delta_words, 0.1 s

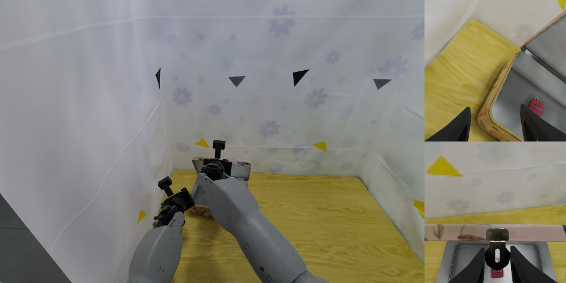R 30 542 646, 15 50 85, 98 1 -18, 24. L -120 639 572, 1 49 87, 86 -45 24, 48. Base. Camera 776, 0 55 83, 100 0 0

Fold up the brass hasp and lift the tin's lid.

R down 9 near 16 tipaway 4 tipright 1 close 11 L left 14 down 5 near 18 ccw 2 tipright 1 open 1 B500500500
